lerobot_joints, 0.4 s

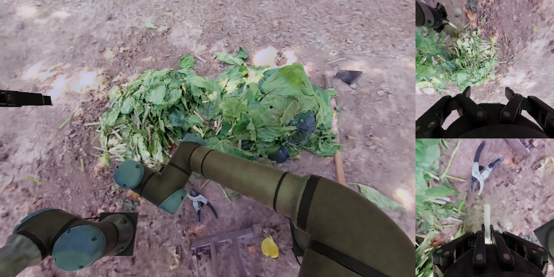R joints 151 -57 91 -124 -90 3, 200 228 291, -1 -1 -100, -85 52 0, 14. L joints 73 -127 112 -104 -82 -14, 374 475 675, 49 1 -87, 0 100 1, 88. Camera 141 23 1041, 34 0 -94, 0 -100 0
{"right_j1.pos": 151.4, "right_j2.pos": -56.9, "right_j3.pos": 90.6, "right_j4.pos": -123.7, "right_j5.pos": -90.5, "right_j6.pos": 3.4, "right_grip.pos": 16, "left_j1.pos": 73.3, "left_j2.pos": -126.9, "left_j3.pos": 112.2, "left_j4.pos": -104.2, "left_j5.pos": -82.1, "left_j6.pos": -13.8, "left_grip.pos": 100}

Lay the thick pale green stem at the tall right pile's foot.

{"right_j1.pos": 150.7, "right_j2.pos": -58.6, "right_j3.pos": 91.8, "right_j4.pos": -123.3, "right_j5.pos": -90.5, "right_j6.pos": 1.9, "right_grip.pos": 0, "left_j1.pos": 73.3, "left_j2.pos": -126.9, "left_j3.pos": 112.2, "left_j4.pos": -104.2, "left_j5.pos": -82.1, "left_j6.pos": -13.8, "left_grip.pos": 100}
